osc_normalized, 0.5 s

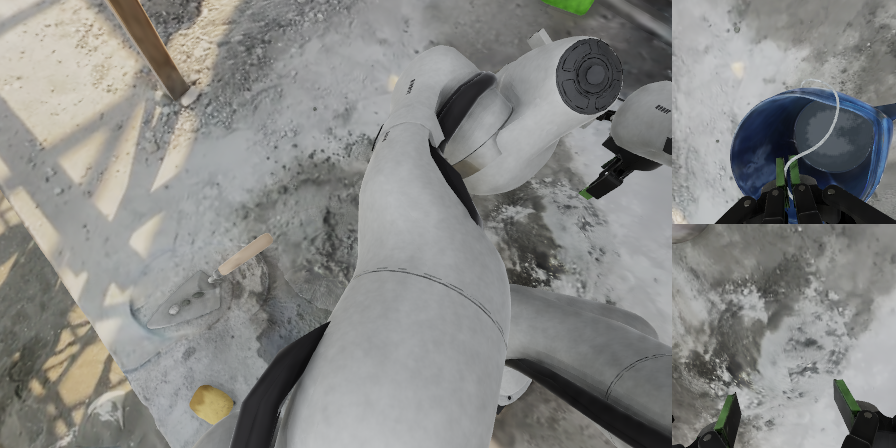R 65 -632 217, 0 -1 -100, 1 -100 1, 87. L 342 -456 338, 38 -37 -85, -92 -9 -38, 6. Camera 199 3 876, 25 -24 -94, -69 -73 0

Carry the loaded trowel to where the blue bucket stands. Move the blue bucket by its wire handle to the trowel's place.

[0.000, 0.000, 0.000, 0.000, 0.000, 0.000, -1.00, -0.001, -0.004, 0.000, -0.003, -0.003, 0.002, 0.47]
